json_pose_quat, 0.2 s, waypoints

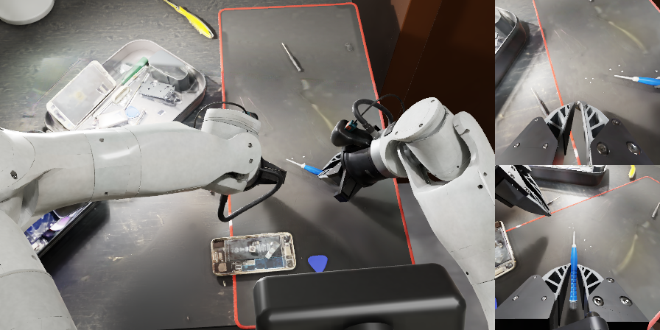R 456 -98 42, 30 48 -82, 85 -53 -1, 9. L 465 46 44, 39 -14 -91, -33 -94 0, 9. Camera -38 73 910, 52 -3 -86, -6 -100 0
{"right": {"position": [0.456, -0.098, 0.042], "rotation": [0.147, -0.835, -0.462, -0.258], "gripper": 0.009}, "left": {"position": [0.465, 0.046, 0.044], "rotation": [0.037, 0.963, -0.163, 0.210], "gripper": 0.009}}

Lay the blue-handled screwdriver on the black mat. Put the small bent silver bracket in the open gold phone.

{"right": {"position": [0.471, -0.094, 0.044], "rotation": [0.146, -0.834, -0.463, -0.261], "gripper": 0.003}, "left": {"position": [0.452, 0.050, 0.044], "rotation": [0.037, 0.963, -0.163, 0.211], "gripper": 0.005}}
